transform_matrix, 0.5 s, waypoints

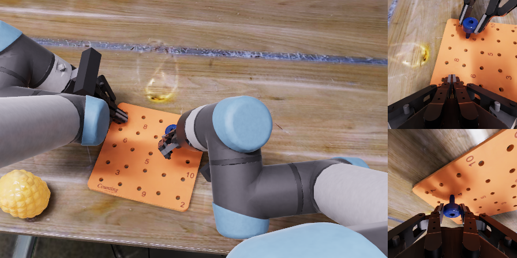R 511 68 55, 35 40 -85, -74 67 1, 31. L 554 196 30, 3 -58 -82, -100 -4 0, 1. Camera 152 1 752, 47 4 -88, 8 -100 0
right matrix: -0.569 -0.743 0.354 0.511 -0.626 0.670 0.399 0.068 -0.533 0.005 -0.846 0.055; gripper: 0.031
left matrix: 0.031 -0.999 0.027 0.554 -0.817 -0.041 -0.575 0.196 0.576 -0.004 -0.817 0.030; gripper: 0.001

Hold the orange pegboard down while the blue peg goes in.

right matrix: -0.568 -0.743 0.354 0.512 -0.626 0.669 0.400 0.068 -0.535 0.006 -0.845 0.050; gripper: 0.000
left matrix: 0.032 -0.999 0.026 0.554 -0.817 -0.041 -0.575 0.196 0.576 -0.003 -0.818 0.030; gripper: 0.000
